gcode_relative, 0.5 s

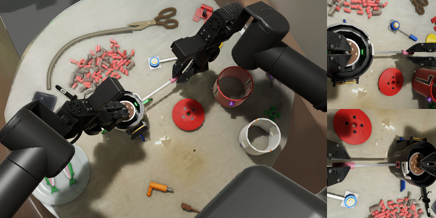R 399 -200 70, 2 50 -87, 100 -4 0, 14. L 406 -11 98, -3 -50 -86, -100 4 1, 9. Camera 182 20 1005, 17 -13 -98, -61 -79 0

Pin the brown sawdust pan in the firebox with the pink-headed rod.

T1 G91 G1 X0.3 Y2.4 Z0.0 A-0.1 B-0.1 C0.1 S0.0
T2 G91 G1 X-0.3 Y-0.2 Z-2.2 A0.0 B0.0 C0.0 S0.0
